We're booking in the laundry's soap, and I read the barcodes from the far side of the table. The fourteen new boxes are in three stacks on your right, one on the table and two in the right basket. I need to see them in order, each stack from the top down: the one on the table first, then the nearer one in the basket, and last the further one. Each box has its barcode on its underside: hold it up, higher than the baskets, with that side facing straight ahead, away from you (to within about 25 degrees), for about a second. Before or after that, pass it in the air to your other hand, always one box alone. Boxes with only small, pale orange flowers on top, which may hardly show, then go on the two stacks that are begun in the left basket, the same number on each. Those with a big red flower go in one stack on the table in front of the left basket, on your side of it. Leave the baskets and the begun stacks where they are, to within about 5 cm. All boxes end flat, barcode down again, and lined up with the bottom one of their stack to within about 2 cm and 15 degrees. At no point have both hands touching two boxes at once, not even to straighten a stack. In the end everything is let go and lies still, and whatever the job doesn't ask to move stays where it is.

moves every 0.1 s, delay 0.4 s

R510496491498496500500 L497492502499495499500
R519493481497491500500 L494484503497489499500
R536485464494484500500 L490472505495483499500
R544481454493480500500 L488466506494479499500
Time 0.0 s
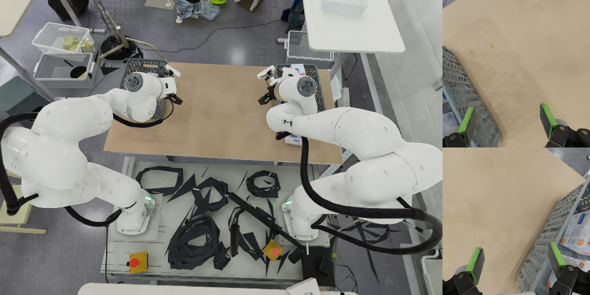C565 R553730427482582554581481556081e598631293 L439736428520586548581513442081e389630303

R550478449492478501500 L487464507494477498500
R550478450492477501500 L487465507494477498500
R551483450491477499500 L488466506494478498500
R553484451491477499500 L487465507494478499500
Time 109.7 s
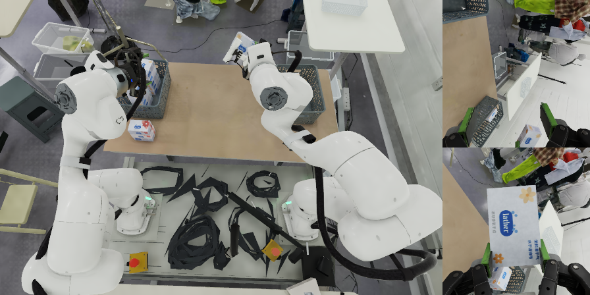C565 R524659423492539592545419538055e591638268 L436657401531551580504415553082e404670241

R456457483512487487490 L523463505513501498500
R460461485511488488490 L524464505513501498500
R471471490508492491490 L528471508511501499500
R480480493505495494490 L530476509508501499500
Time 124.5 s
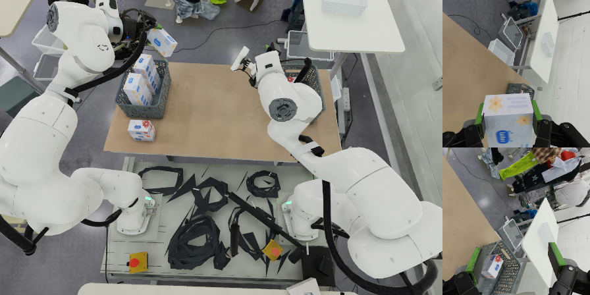C565 R535663417497542591548421538082e598642261 L438656437553565555562426528055e390634286

R541552526487515514500 L470532531487520519490
R541552526487515514500 L469532531486519520490
R542551526486514514500 L469532532486519520490
R541551527486514515500 L469536532487519519490
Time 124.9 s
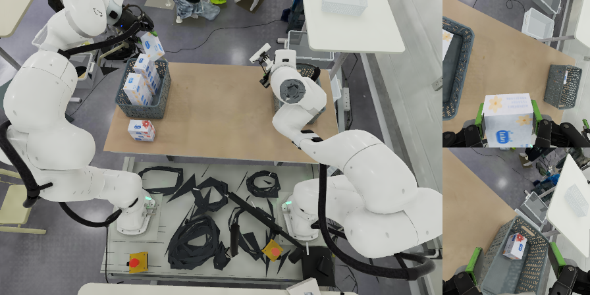C565 R553686427506560580572442539082e595637270 L425673450543587525586453518055e391631315

R541551527486514515500 L470540532487519519490
R539552526486514514500 L477541524490515515490
R539552526486514514500 L485539518493510511490
R534552523488512512500 L492526506497505505490
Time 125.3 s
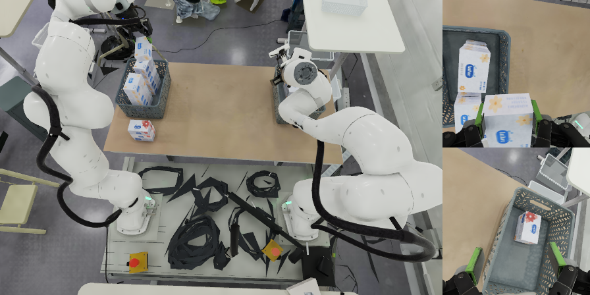C565 R571708437507577564589466530082e595632287 L412690463519598498598481497055e394639346

R530552521490510511500 L495516501
R517538513494507507500 L500510499
R509526508498503504500 L500510498
R501510502 L500505499
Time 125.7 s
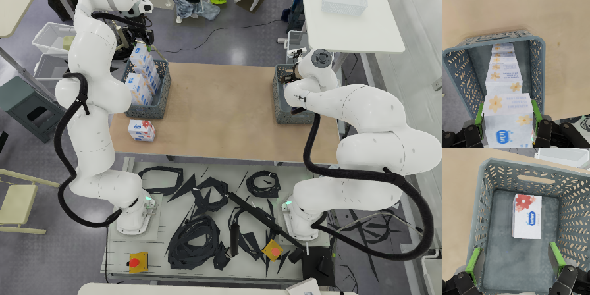C565 R586728445503588548598488516082e596630307 L404707472499599484598498480055e397653366

R502503500
R502499501 L500496498
R502499500 L500497498
R502500499 L500498498
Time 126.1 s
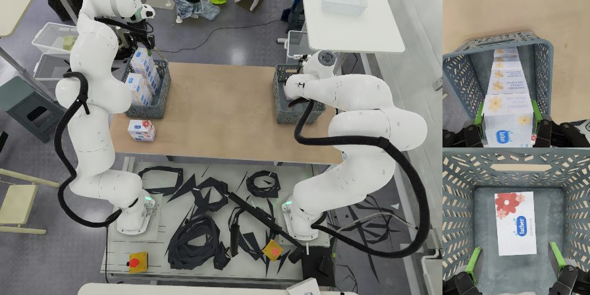C565 R594746451498592539600500506082e595632323 L403714473497598483598499478055e397653366

R502500499
hold
hold
hold
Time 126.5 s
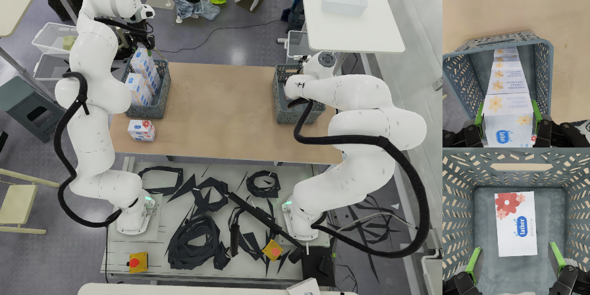C565 R594746451498592539600500506082e595633324 L403714473497599483598499478055e397653366

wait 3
R500507501 L500500500500500500526
R500515501 L500499500500500500526
R500522502 L500490500500500500526
R500524503 L500481500500500500521
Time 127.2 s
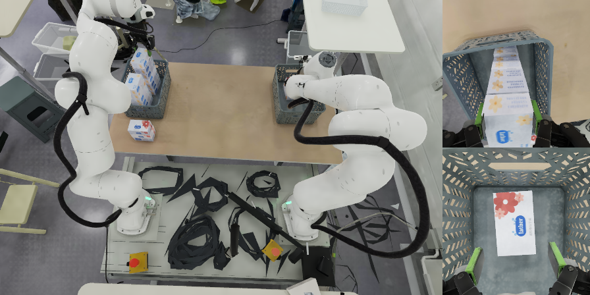C565 R594746451498592539600500506082e595633324 L403714473497599483598499478055e397652366

R500519503500501500500 L500478501500500500513
R500516503 L500484502500500500505
R500508502 L500495503
R500503502
